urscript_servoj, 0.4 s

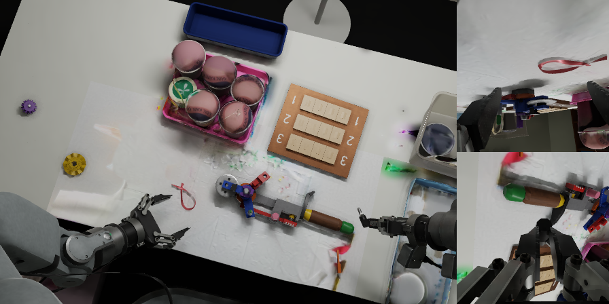R joints -6 25 -74 92 -78 33 7, 334 -211 130, 4 54 -84, -23 82 52, 13. L joints 15 -39 110 -88 124 35 28, 259 189 40, 54 -54 -64, 71 71 0, 79. Camera 142 42 1317, 22 6 -97, 26 -97 0
servoj([-0.1009, 0.4311, -1.2926, 1.6126, -1.3671, 0.5765, 0.1164]) # right
rq_move(222) # right
servoj([0.2643, -0.6863, 1.9126, -1.5391, 2.1712, 0.6042, 0.4864]) # left
rq_move(54) # left

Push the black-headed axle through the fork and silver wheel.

servoj([-0.1330, 0.6868, -1.2159, 1.4980, -0.5360, 0.6230, -0.3519]) # right
rq_move(255) # right
rq_move(51) # left
